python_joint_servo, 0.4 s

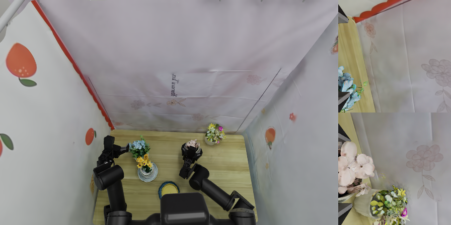R joints -13 -23 51 -103 -46 7 -75, 470 -126 126, 84 -33 -43, -37 -93 -1, 94. L joints -3 10 15 -134 -29 71 -58, 465 331 247, 80 -21 -56, -27 -96 -1, 107. Camera 59 47 1329, 49 -1 -87, -1 -100 1
right.servo_j([-0.229, -0.398, 0.882, -1.801, -0.809, 0.127, -1.303])
right.gripper.move(0.094)
left.servo_j([-0.045, 0.170, 0.267, -2.339, -0.513, 1.237, -1.018])
left.gripper.move(0.107)

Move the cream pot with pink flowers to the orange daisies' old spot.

right.servo_j([-0.089, -0.411, 0.744, -1.864, -0.756, 0.108, -1.362])
right.gripper.move(0.053)
